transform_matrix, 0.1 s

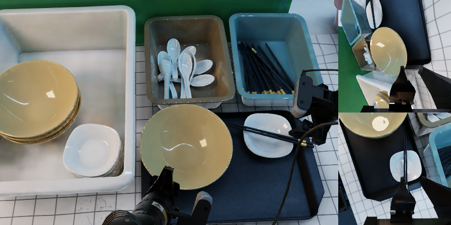R 357 -292 116, 13 38 -92, 94 -33 0, 43. L 202 16 133, 52 -21 -83, -77 31 -56, 40. Camera 13 20 790, 50 -3 -87, -5 -100 0
right matrix: 0.302 0.945 0.128 0.357 0.864 -0.328 0.382 -0.292 0.403 -0.005 -0.915 0.116; gripper: 0.043
left matrix: -0.375 -0.766 0.522 0.202 -0.927 0.311 -0.208 0.016 -0.003 -0.562 -0.827 0.133; gripper: 0.040

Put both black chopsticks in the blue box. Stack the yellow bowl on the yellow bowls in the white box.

right matrix: 0.295 0.946 0.134 0.362 0.867 -0.324 0.379 -0.273 0.402 0.004 -0.916 0.078
left matrix: -0.364 -0.770 0.524 0.221 -0.931 0.302 -0.203 0.009 -0.002 -0.562 -0.827 0.103; gripper: 0.038
